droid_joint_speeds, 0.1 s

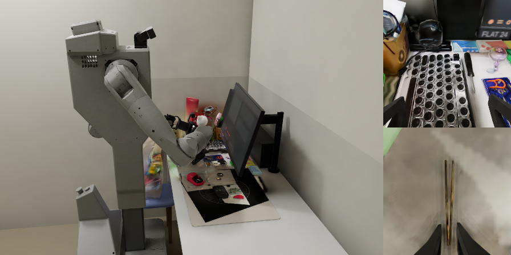R joints -40 -31 77 97 17 -25 76, 377 38 16, -28 21 -93, 80 60 -11, 16. L joints -32 4 2 -125 5 26 0, 440 235 131, 92 -3 -38, -2 -100 2, 89. Camera 113 -1745 893, 13 93 -34, 99 -14 0

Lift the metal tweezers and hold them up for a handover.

[0.02, 0.01, 0.01, -0.04, 0.01, 0.04, -0.03, 1.00, 0.00, 0.00, 0.00, 0.00, 0.00, 0.00, 0.00, 0.00]
